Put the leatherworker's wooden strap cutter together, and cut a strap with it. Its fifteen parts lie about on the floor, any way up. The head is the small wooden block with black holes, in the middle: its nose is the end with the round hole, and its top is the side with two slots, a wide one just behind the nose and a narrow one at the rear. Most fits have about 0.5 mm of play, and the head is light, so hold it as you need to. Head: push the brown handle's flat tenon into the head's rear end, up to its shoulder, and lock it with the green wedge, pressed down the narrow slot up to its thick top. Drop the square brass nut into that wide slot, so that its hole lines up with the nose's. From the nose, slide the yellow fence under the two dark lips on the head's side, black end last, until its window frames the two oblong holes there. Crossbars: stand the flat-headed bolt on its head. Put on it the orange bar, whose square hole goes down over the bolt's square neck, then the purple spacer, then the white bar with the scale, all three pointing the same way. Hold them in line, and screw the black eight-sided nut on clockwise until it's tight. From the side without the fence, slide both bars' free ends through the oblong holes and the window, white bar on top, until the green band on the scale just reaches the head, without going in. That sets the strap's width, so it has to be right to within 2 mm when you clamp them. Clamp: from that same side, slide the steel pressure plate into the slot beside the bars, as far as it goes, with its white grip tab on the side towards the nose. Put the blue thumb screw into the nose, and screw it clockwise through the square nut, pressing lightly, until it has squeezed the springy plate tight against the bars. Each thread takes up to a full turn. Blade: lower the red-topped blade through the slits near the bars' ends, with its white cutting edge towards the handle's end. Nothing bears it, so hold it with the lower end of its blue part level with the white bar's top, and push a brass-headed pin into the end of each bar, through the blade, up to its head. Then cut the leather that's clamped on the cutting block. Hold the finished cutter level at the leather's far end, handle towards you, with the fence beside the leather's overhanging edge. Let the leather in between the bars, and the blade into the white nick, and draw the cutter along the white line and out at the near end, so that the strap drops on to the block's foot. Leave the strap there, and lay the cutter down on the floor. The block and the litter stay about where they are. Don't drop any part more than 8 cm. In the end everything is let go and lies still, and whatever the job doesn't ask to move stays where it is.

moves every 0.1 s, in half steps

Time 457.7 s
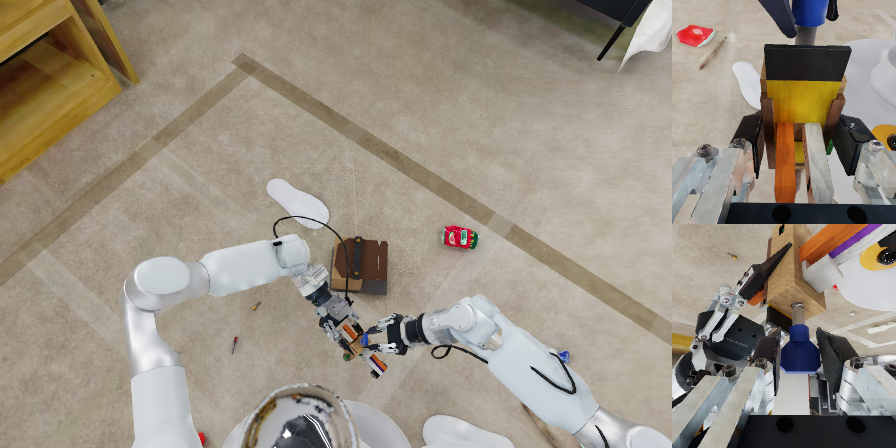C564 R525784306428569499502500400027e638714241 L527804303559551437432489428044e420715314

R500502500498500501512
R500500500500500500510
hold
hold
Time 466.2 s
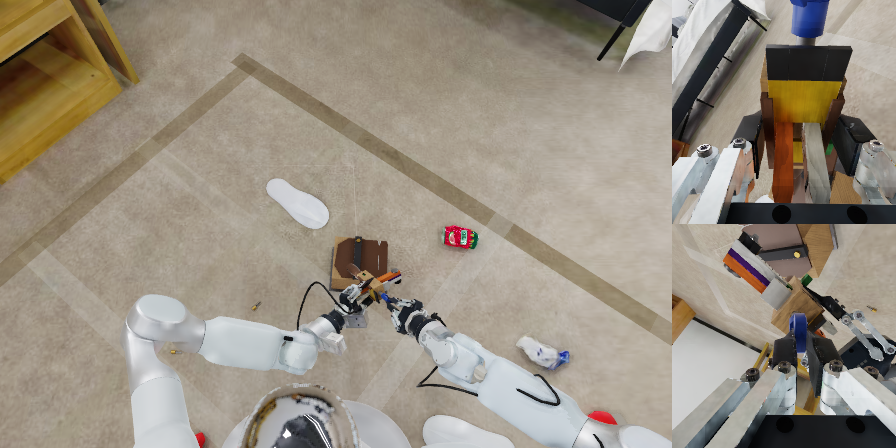C564 R543800339458565563452543423007e638713239 L538816354561532572532574440044e412743303

R494504502499504496493
R492508506
R495506504482526526493
R498504501466554550493 L505496496
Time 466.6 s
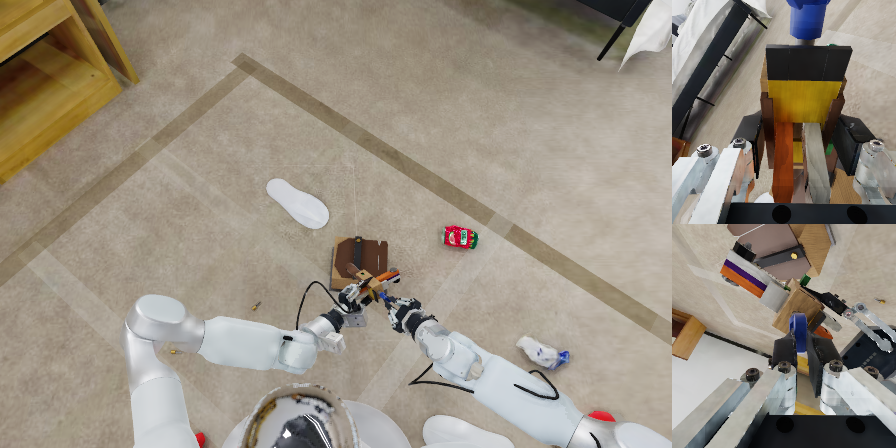C564 R543801340459566563437530429007e638715240 L537816355561532573532574440044e411743303

R500504500463562555493 L506494498
R499504498463562555493 L506496498
R499502498464560557493 L506496498
R499502498464560557493 L505496496
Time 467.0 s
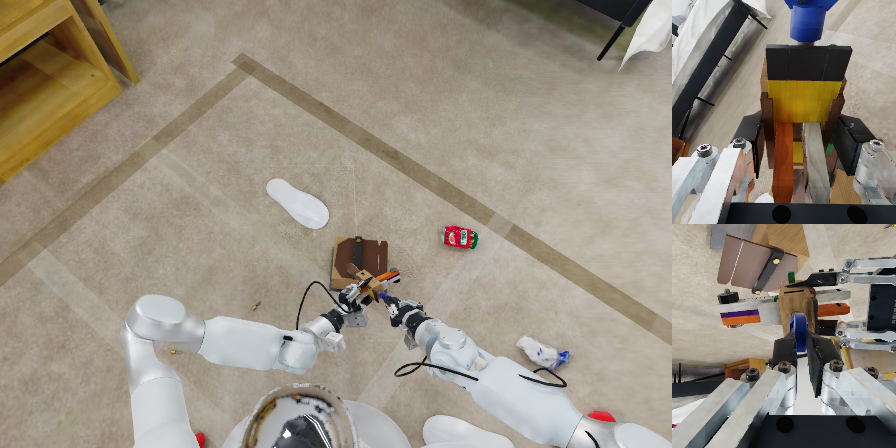C564 R543801340461566564408479465007e638716240 L537816355561532573532574440044e411743303

R499502498464562557493 L503496497
R499502498463562555493 L504496499
R499502498463560555493 L503498497
R497502500464560557493
